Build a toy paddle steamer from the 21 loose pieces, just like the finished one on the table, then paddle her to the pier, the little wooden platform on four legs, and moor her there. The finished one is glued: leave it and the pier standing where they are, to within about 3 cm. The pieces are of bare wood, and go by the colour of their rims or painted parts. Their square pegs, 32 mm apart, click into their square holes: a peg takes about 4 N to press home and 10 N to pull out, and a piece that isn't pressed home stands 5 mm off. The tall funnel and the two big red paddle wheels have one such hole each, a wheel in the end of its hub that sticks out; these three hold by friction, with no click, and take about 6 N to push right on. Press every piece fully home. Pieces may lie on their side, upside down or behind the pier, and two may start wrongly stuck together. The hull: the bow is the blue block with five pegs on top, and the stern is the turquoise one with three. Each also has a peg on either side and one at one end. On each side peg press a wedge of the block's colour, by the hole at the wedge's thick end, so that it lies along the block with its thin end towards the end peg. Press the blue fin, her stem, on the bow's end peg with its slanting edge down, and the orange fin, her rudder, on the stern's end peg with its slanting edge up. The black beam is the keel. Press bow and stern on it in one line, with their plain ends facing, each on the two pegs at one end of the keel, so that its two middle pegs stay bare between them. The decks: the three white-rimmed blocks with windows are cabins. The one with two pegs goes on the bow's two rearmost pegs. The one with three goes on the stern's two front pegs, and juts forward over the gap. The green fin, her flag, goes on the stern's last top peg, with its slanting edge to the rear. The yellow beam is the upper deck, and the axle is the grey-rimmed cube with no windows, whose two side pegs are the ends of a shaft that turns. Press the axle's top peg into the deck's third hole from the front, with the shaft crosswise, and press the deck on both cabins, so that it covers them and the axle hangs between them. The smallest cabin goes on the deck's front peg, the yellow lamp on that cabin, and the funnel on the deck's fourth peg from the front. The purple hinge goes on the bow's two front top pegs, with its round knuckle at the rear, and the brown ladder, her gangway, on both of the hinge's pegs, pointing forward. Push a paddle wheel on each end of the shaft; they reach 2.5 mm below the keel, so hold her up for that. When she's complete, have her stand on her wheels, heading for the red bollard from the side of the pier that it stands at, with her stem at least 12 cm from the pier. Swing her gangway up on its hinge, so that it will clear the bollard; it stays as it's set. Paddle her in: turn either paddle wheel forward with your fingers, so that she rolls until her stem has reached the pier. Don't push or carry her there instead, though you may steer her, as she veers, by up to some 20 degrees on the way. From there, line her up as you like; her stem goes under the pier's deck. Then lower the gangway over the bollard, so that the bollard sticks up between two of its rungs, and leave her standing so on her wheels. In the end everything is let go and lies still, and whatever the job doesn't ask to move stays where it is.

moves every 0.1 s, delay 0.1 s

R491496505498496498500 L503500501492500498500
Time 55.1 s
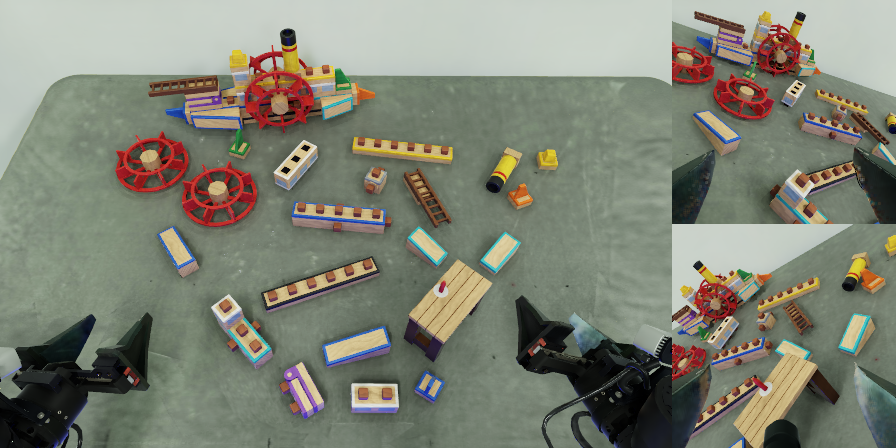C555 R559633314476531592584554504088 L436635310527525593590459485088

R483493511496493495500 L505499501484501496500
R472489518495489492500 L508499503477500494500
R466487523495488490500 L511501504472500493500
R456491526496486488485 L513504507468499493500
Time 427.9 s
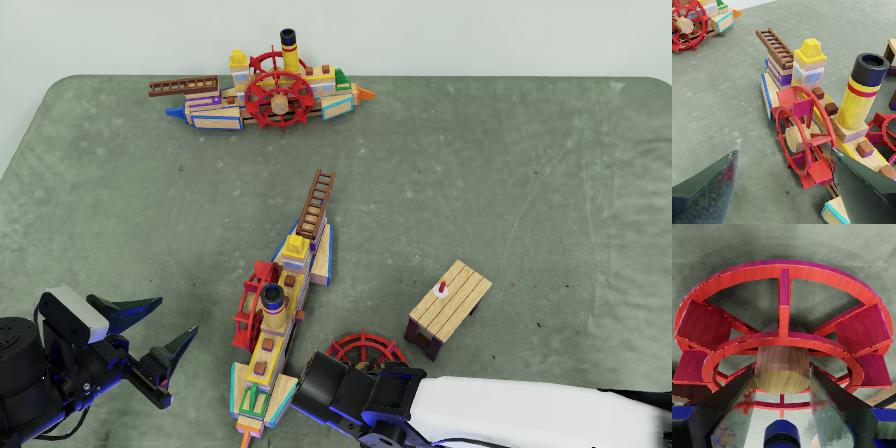C555 R507673308500586552400502498031 L451638312553545572581499441058

R498501500499500501470
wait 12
R499487499500501502490 L501486500500499500500
R499473500500502504490 L502472501500499499500
R501468507501509511490 L507480500494496499500
R502472513501515518490 L511498499486493499500
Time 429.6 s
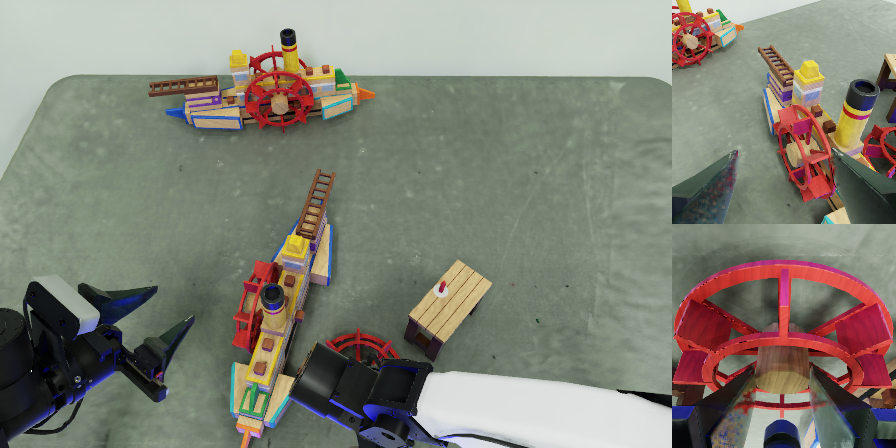C555 R505669307496587549400496499031 L452631313553543573581500441058

R502481517499522526490 L515519496479488501495
R499485520499525531490 L517529495477484503495
R497489518495528533490 L517532492481482506494
R495490516491528534490 L516528490486481508500
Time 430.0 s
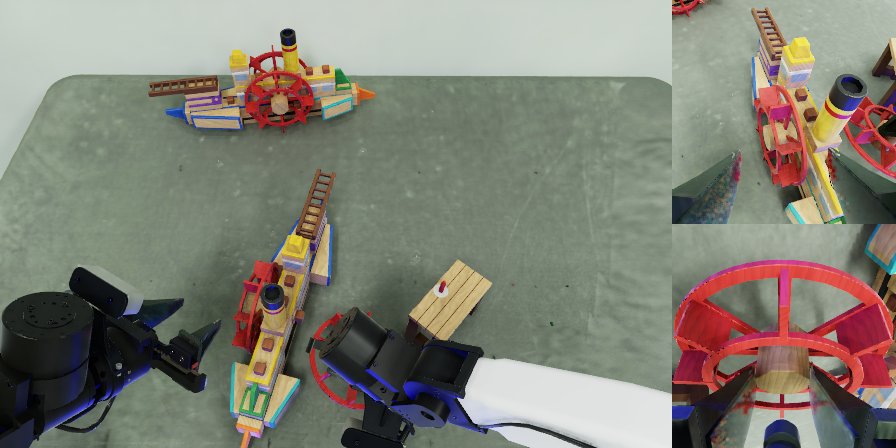C555 R505663312478585547412461529031 L461638310542563565588489454053

R494489514488528534490 L517520487495482508500
R494488513486527533490 L517514485500482508500
R495481522492524532490 L516509485507485507500
R497473532498521531490 L516508485511487505500
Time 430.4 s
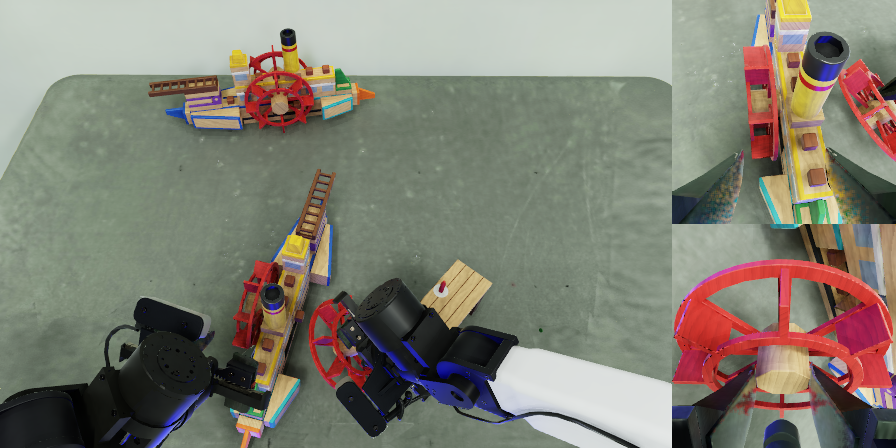C555 R503661317458581542447441561031 L470644304523568569595498470052

R499462543509518529490 L511518489510491504500
R501456549516516527490 L506529494508494503500
R498469536511513528490 L502533500505496502500
R494485521503510530490 L501530504503497501500
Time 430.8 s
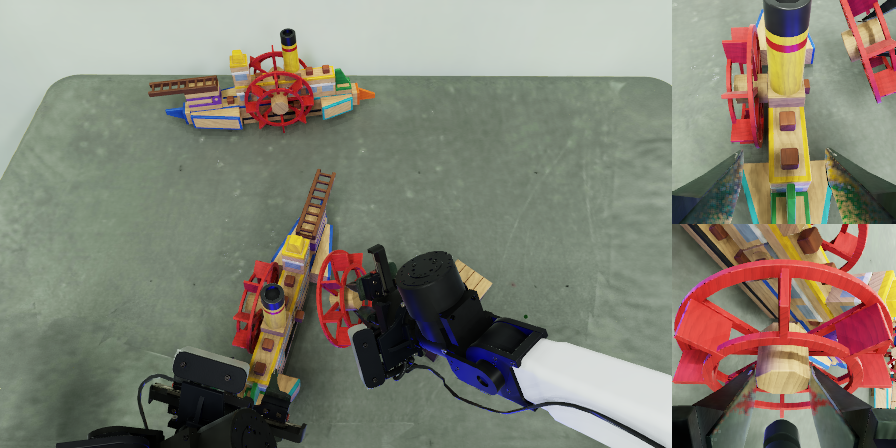C555 R503651331443558557482423561031 L474653301515562577597506476052

R488507498491506531490 L500516504
R485516485484504532490 L499505503
R484516484485502526490 L498500502
R485511490489502520490 L496501501
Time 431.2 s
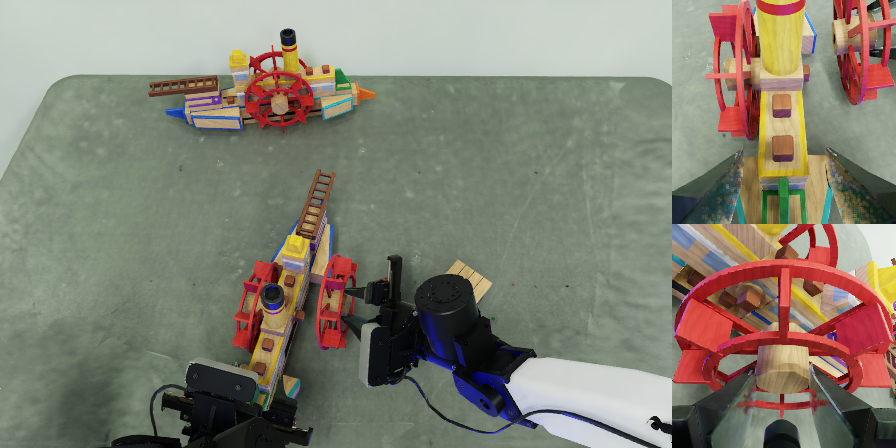C555 R498660325426547549508434575031 L474657301515562577597505477052

R486505499495503512490 L496501501
R488505505499503506490 L496501501
R494500507501504503490 L497501501
R499496507502504502490 L498502500
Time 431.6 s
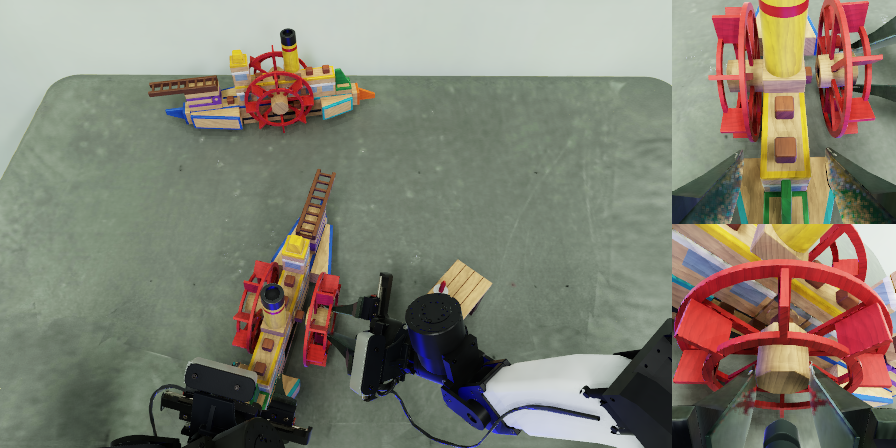C555 R493664324421542545513440579031 L474657302514561578597506478052

R502496506501505501490
R503496507501505500490
R503496507502505500490
R503497507502505500490
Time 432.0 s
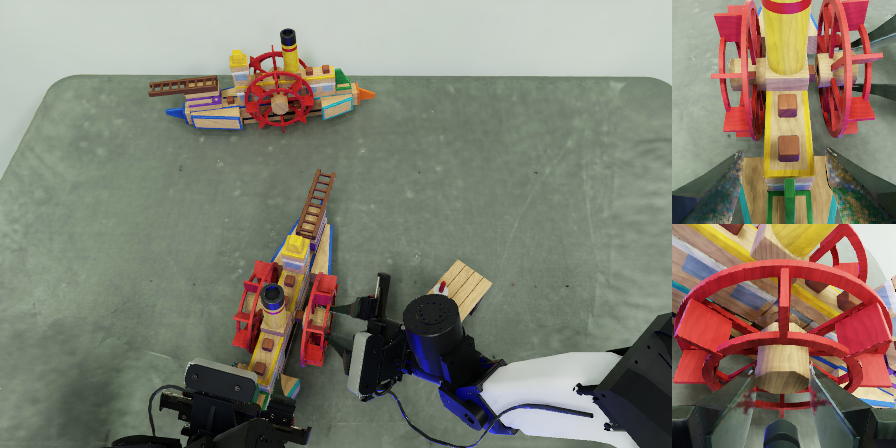C555 R493664324422542546514440579031 L473658302514561578597506478052

R502497505501503501490
R501497503
R501498502
hold
